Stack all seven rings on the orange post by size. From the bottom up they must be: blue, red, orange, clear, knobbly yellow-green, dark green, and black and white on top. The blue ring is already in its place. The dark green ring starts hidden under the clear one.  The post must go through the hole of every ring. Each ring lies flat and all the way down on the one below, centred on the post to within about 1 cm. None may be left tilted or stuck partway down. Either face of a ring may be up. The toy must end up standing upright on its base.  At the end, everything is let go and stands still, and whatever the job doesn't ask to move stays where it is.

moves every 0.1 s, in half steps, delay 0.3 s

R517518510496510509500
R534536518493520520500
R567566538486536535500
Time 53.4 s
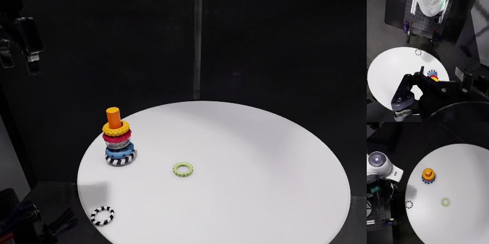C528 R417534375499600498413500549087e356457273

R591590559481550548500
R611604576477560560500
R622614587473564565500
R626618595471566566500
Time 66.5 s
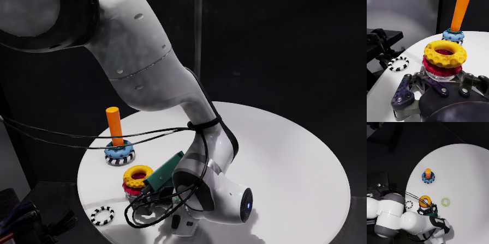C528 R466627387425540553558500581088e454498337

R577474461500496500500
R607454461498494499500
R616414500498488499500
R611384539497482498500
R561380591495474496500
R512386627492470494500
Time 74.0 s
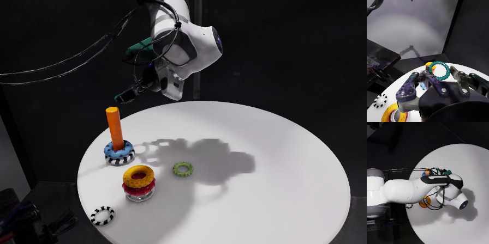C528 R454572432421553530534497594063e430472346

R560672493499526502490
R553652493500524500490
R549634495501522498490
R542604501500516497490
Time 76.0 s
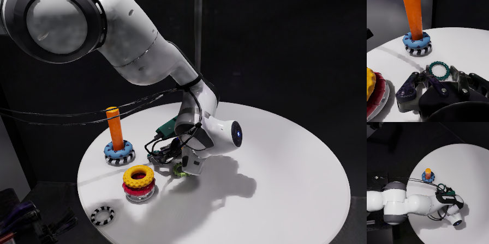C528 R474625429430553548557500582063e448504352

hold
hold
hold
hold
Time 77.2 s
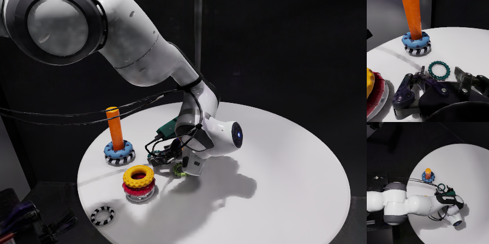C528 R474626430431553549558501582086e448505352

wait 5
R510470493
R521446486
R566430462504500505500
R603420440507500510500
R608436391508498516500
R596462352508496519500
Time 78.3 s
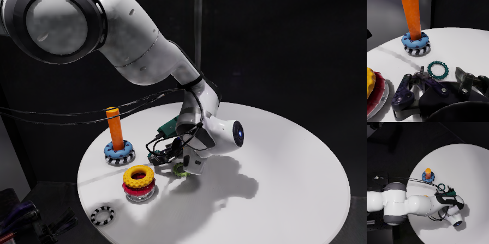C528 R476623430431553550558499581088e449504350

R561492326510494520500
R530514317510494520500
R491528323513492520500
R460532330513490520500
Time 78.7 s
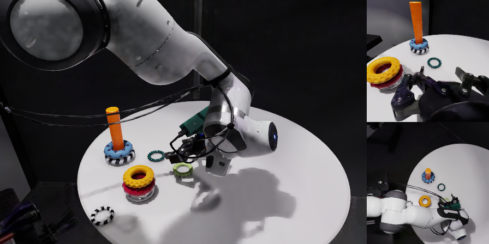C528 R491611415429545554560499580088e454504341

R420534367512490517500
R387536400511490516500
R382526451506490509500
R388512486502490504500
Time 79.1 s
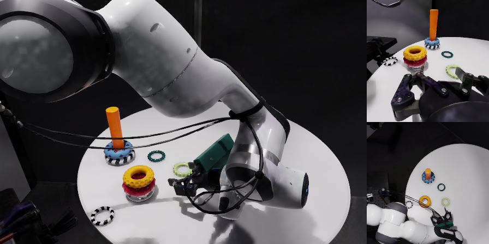C528 R493614389426534558561500579088e460508329

R415498503498492499500
R438488513498492496500
R500500500500500500500
R500500500
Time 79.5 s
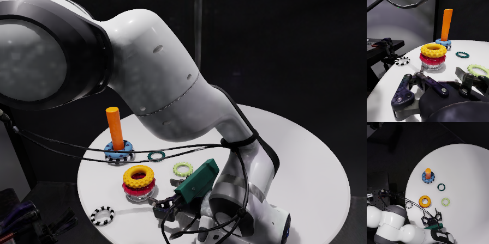C528 R480620381423525558560500580088e461509326

R509500494
R508500493
R505502494
R504502495
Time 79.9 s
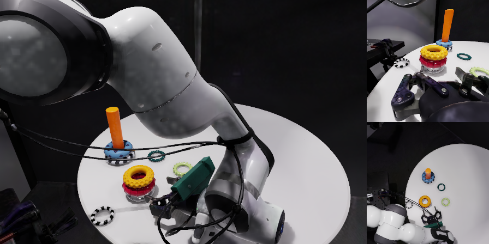C528 R478620383422525558560500580088e461508327

R501502496
R501502496
hold
hold
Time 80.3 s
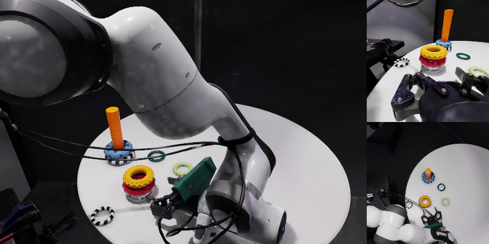C528 R479620382423525558560500580088e461508327

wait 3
R487494498500496500500
R476488495498494499500
R467488498498494496500
R457486497498492496500
R454488501498492496500
R459488501498494493500
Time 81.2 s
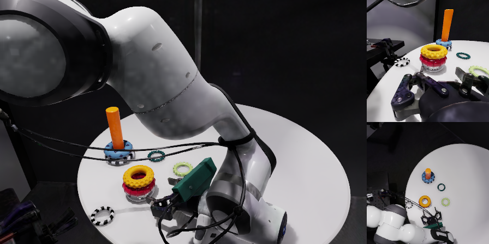C528 R479620382423525558560500580088e461508327

R466492502498496493500
R473492500499496492500
R477492498500498493500
R484492495500498493500
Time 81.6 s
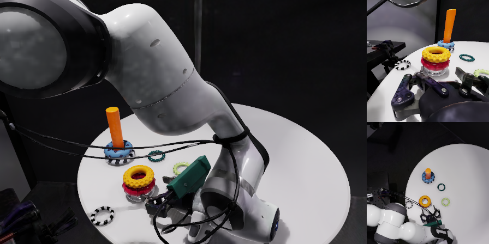C528 R475619383421525556559502581088e460506328

R485492494500498493500
R486492495500498493500
R486492495500498493500
R486492495
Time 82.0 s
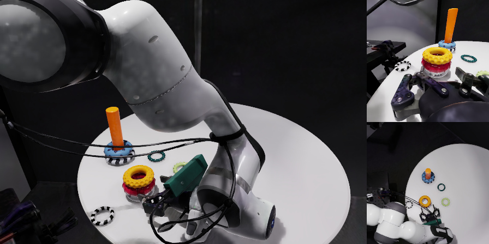C528 R473619384421525556558502581088e459505329

R488494496
R492496497
R495502496
R498504496
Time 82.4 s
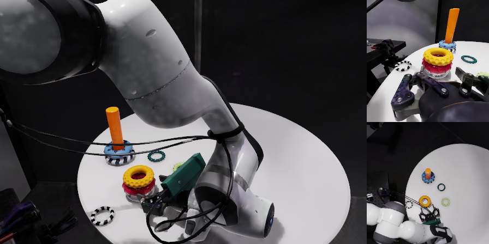C528 R472618383422527556558500581088e459503329

R500506497
R502506497
R501504498
R501504498
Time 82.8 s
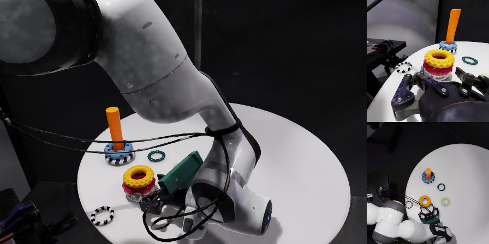C528 R471618383422527556558500582088e458501329

R503504500
R503504500
R502504501
R503504502
R493504510
R482506517
R482506517
R485506514
R490502510
R495500506
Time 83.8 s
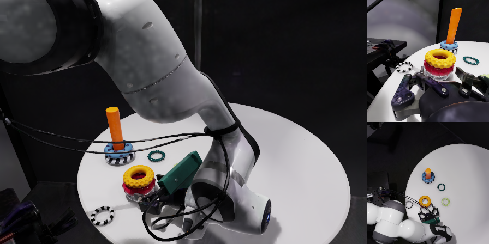C528 R471618383421528555557500582087e458501330

R496500505
R499498504
R501496506
R504496505
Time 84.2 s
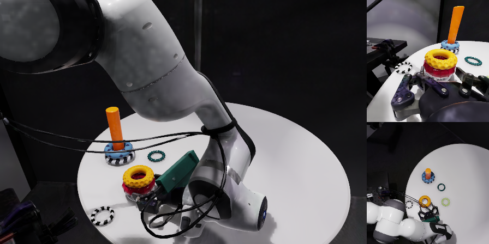C528 R469619384420528554556500583087e458501331

R504494505
R505496504
R503496502
hold
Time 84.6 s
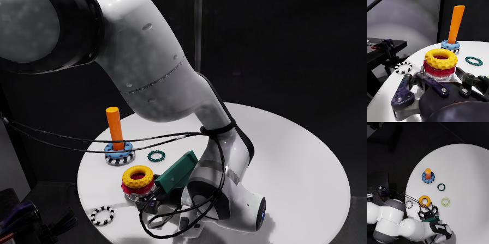C528 R469619385421528554556500583087e458501331

hold
hold
hold
R496498502
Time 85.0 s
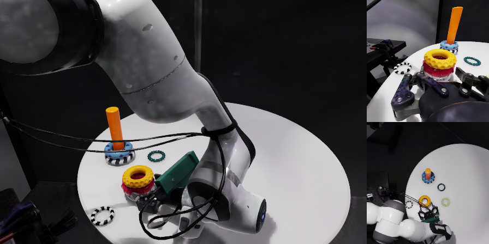C528 R469619385421527555557500582087e458501330

R490498503
R490498503
R493498502
R497498500
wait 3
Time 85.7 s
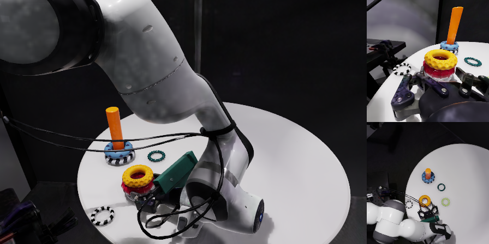C528 R468619386421527556558500582087e458501330

hold
hold
R498496499
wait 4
R498504499
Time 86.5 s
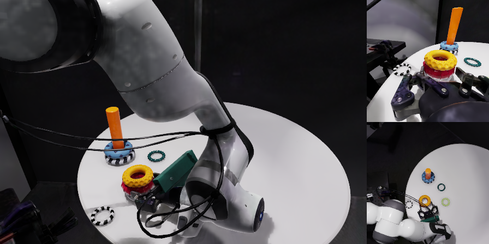C528 R468618386421527556558500582087e458500330

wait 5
R501502498499500502492
R500502500499500502492
R500500500499500502492
R500502500499500502494
R500502500499500502495
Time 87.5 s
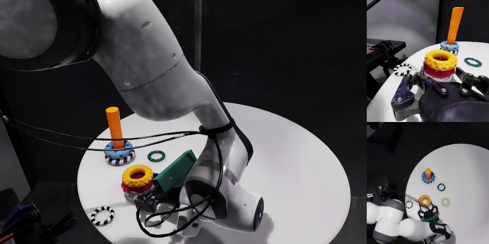C528 R468619385421527555557500582086e457500330

R499502502499500502495
hold
hold
hold
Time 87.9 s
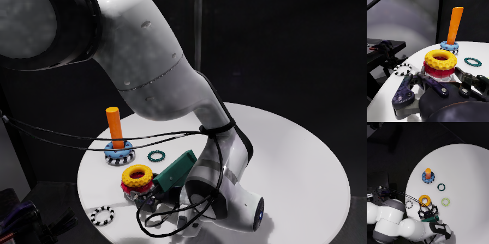C528 R468618385421528555557500582083e457500330

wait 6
R501502498502500501514
R501502498502500501505
R501502498502500501505
hold
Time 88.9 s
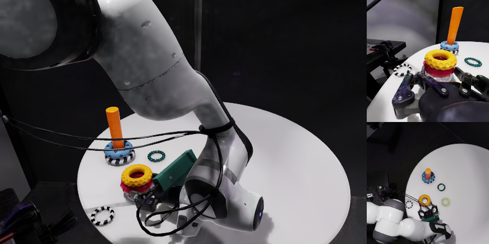C528 R468618386421528555557501582083e457500331

R504498501
R507494500
R509492502
R506492502
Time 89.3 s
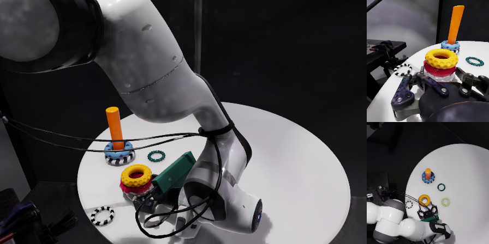C528 R467619385421527555557501582088e458501331

R503494500
R500494500
R498496499
R496498499
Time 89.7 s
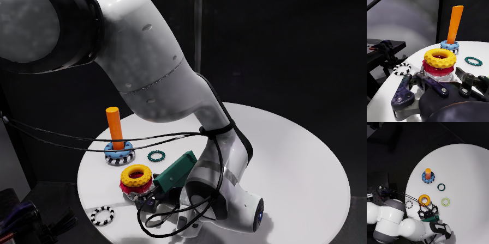C528 R468619386421527555557501582088e458501331

R493498502
R493498502
R493498502
R493498502
R493498502
R493498502
R493498502
R496498502
R496498502
hold
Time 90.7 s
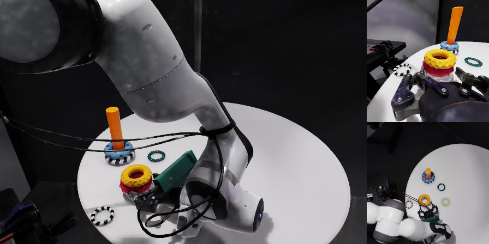C528 R468619386421527555557501582088e458501331

hold
hold
hold
hold
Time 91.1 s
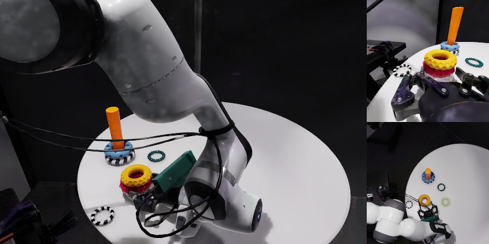C528 R467619386421526555557501582088e458501331

R500498497
R498498496
R497500498
R496500499
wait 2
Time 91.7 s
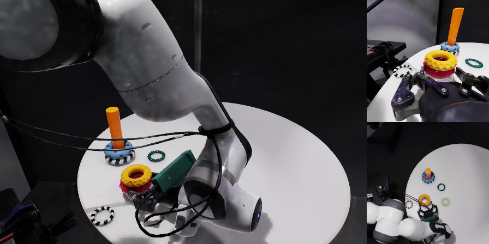C528 R467618386421526555557500582088e457500331

R499504502
R500504503
R500504503
hold
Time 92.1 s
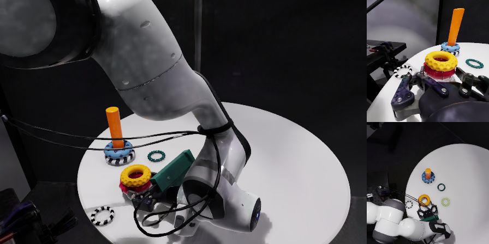C528 R466618386421526555557500582088e457500331

hold
hold
R500502500498500499492
R500500500500500500492
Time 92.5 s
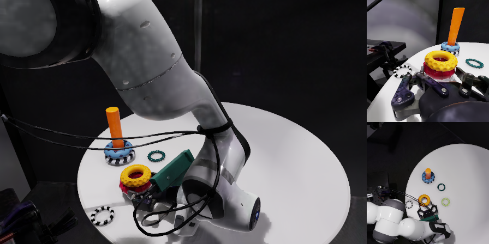C528 R466618386421527555558500582088e457500331

R500500500500500500492
R498500499500500500494
R498500499500500500494
R498500499500500500494
hold
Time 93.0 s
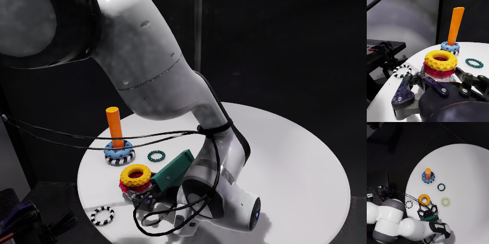C528 R466618386421527555558500582085e457500331

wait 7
R499474502
R499446504
R487402528500492500490
R476366552500486500490
R462342577499478502490
R453332589496474502490
